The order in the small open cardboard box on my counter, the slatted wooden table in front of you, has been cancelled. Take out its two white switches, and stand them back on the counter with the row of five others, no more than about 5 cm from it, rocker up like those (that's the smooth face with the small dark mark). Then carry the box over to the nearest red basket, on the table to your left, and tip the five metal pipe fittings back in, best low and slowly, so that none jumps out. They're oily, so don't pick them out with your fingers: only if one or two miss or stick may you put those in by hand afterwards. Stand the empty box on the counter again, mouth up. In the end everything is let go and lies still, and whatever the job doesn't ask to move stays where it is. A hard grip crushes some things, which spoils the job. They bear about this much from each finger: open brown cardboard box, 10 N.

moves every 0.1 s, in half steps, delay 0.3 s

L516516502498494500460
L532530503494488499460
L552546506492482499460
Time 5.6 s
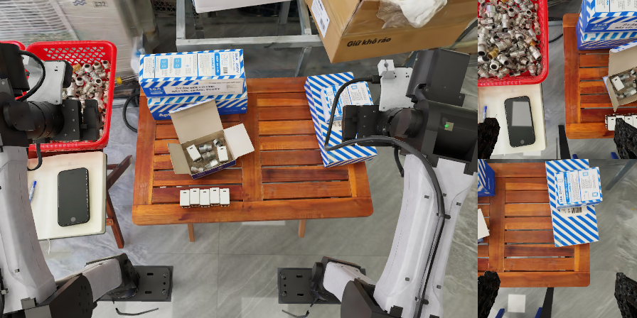C570 R561648323498589546600502499094 L424648326500589545600500500085

L556546506494474499479
L551544508498468500489
L547544509500464500500
L545542513502464500500
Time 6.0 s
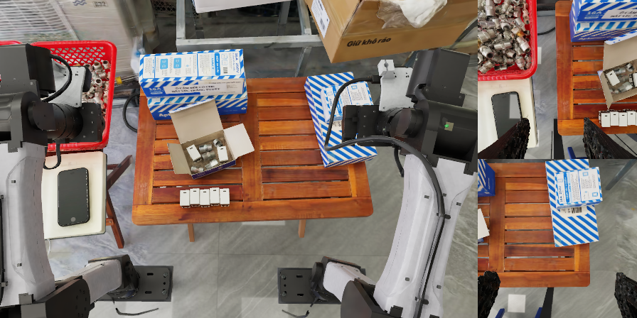C570 R561648323498589546600502499094 L434658327501593537600498502035

L545542513502466500500
L546546515502466502500
L548554517500468502500
L550558519498468502500
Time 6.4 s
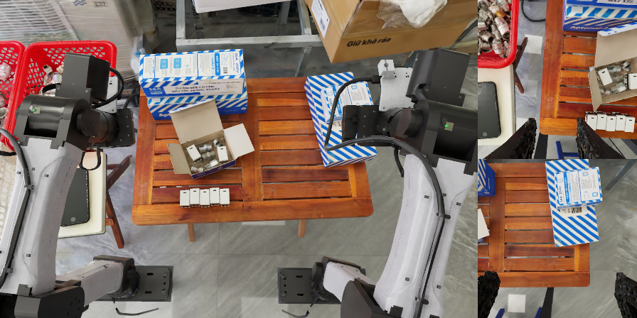C570 R561648323498589546600502499094 L444666327497594533599498513035

L550560519498468502500
L550558519500468502500
L550558517500470502500
L550562517498470502500
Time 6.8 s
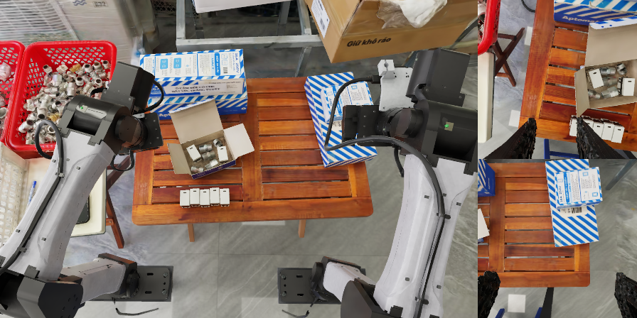C570 R561648323498589546600502499094 L454676328494596528597499523035

L550562517498470502500
L548564515498470502500
L545562513497470504500
L537554511497472504500
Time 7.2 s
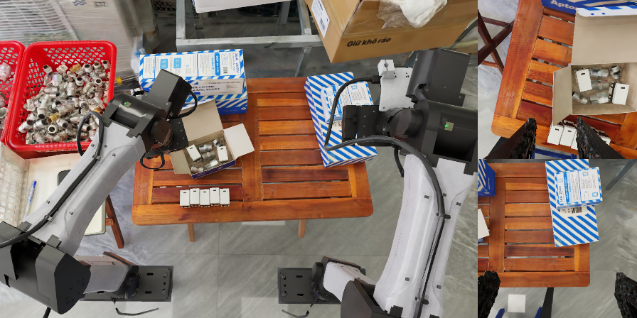C570 R561648323498589546600502499094 L464687329492597524595500533035

L529546510497474504500
L521536509497478504500
L515526508499480504500
L511516508501486504500
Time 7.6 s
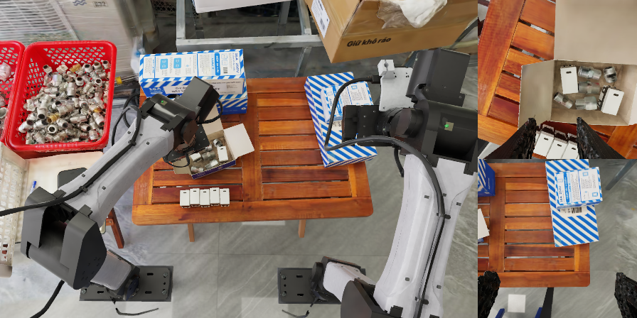C570 R561648323498589546600502499094 L470696330490598519591501542035

L509512509502490502500
L507510509501492504500
L507512507501494504500
L507514505501496504500
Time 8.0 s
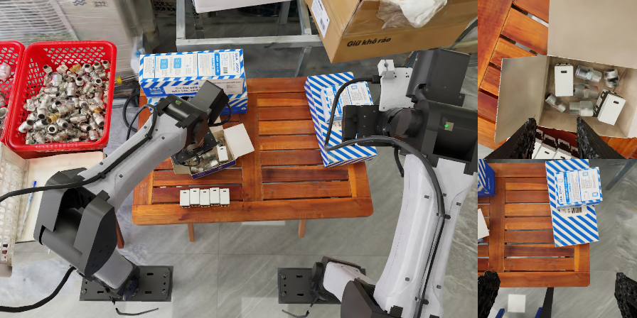C570 R561648323498589546600502499094 L472700331489598517588501548035

L507514505
L505514505501496504500
L500514500499496506500
L496512497497496508500
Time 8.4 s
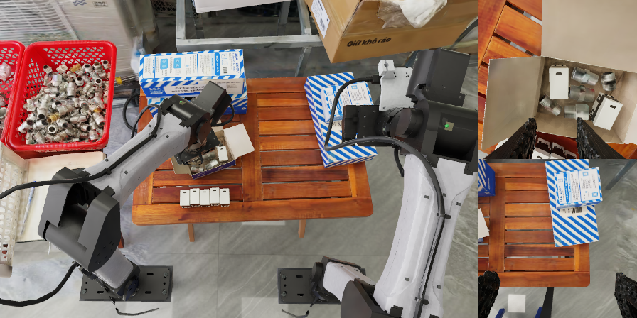C570 R561648323498589546600502499094 L474701332490598518587500549035

L497508495499498508500
L495506495499498508500
L495504495499498508500
L495506495499498508500
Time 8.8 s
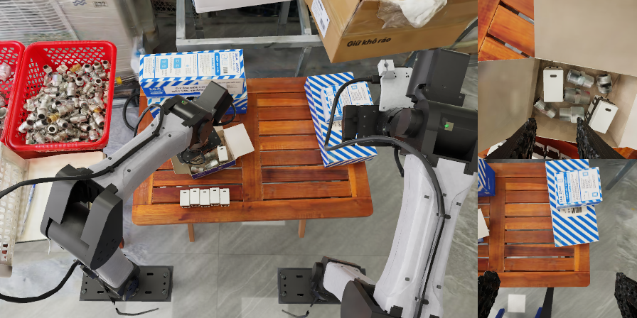C570 R561648323498589546600502499094 L474702333490598518587500550035

L494504497499498506500
L494502499
L494500499
L496498499
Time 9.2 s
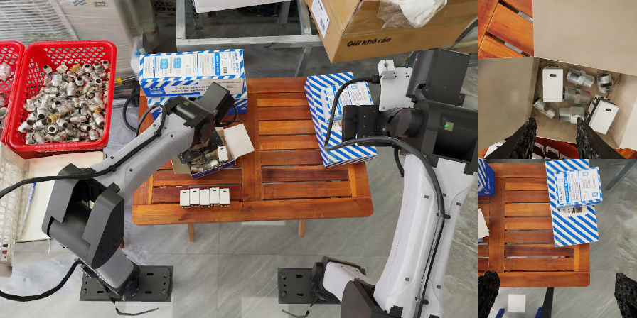C570 R561648323498589546600502499094 L475703332489598518587501550035

hold
hold
hold
L498506498
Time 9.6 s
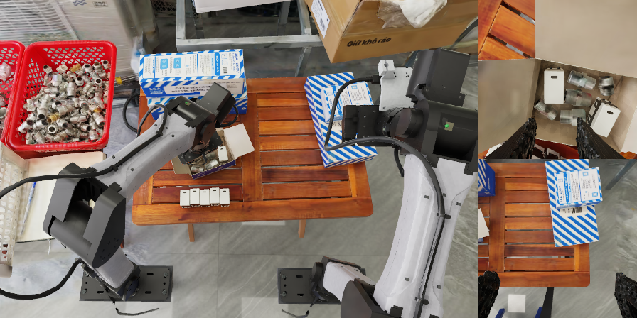C570 R561648323498589546600502499094 L474703333488598518586501551035

L498512500
L498514500
L498520500
L498524500
L500524502
L501524506
L501524508
L501524506
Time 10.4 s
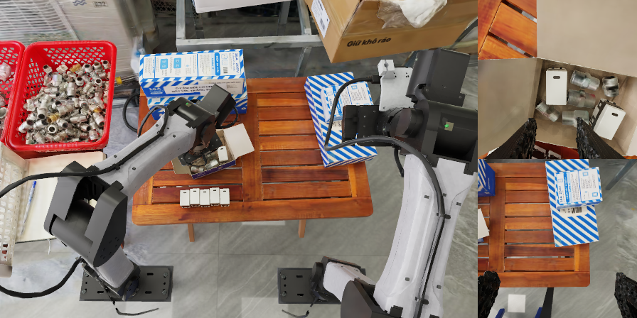C570 R561648323498589546600502499094 L474705332487598517586503551035

L499524506
L499524508
L497522510
L497522510
